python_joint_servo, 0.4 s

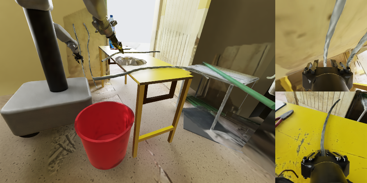R joints -9 54 -69 92 87 -12 42, 521 -52 16, 61 21 -77, 38 -92 4, 13. L joints 74 -68 -42 -49 -73 5 -24, 191 631 -239, 20 48 -85, 97 -24 10, 41. Camera 176 -1029 199, 42 78 -47, 90 -43 7
right.servo_j([-0.150, 0.940, -1.202, 1.613, 1.516, -0.209, 0.735])
right.gripper.move(0.013)
left.servo_j([1.284, -1.183, -0.741, -0.847, -1.269, 0.079, -0.414])
left.gripper.move(0.041)

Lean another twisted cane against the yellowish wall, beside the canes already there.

right.servo_j([-0.097, 0.874, -1.160, 1.722, 1.562, -0.239, 0.673])
right.gripper.move(0.000)
left.servo_j([1.505, -1.238, -0.744, -1.261, -1.213, 0.038, -0.597])
left.gripper.move(0.042)
